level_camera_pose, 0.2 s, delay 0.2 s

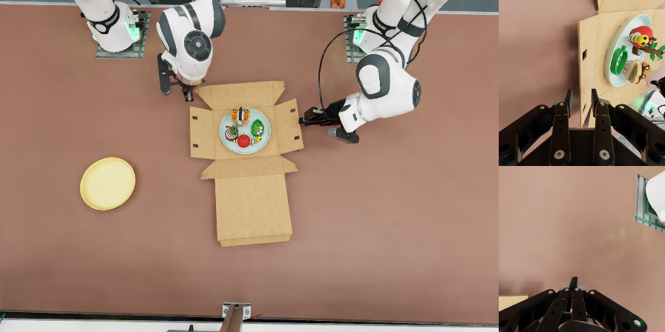R -235 874 585, -32 91 25, -12 -30 95, 1. L 191 860 449, -65 74 17, -76 -65 -6, 30. Camera 927, 0 95 32, 100 0 0
R441718396468591525488470595001 L548715362435574517424435494030

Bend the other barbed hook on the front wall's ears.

R449720396471592526490470595000
